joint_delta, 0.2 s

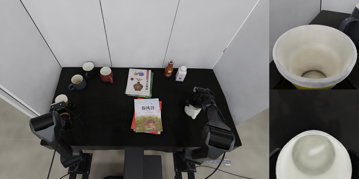R joints -16 87 -50 0 37 0, 311 -402 74, 33 -11 -94, -29 -96 0, 87. L joints 24 104 -20 0 -56 0, 346 451 43, 85 36 -40, 38 -92 -1, 56. Camera -117 3 970, 52 -2 -85, -2 -100 1

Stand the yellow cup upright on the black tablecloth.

R499497489505489495459 L498512502493487500499
